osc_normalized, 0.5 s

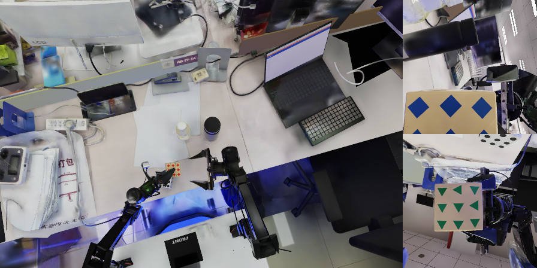R 309 -143 216, 27 90 -34, -96 21 -20, 87. L 336 -64 183, 40 -92 -5, -22 -14 97, 57. Camera 206 -150 1444, 19 -6 -98, -29 -96 0

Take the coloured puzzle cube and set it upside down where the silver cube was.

[0.054, 0.130, -0.066, 0.008, -0.009, -0.008, -1.00, 0.002, 0.003, -0.006, 0.004, 0.004, 0.000, 0.64]
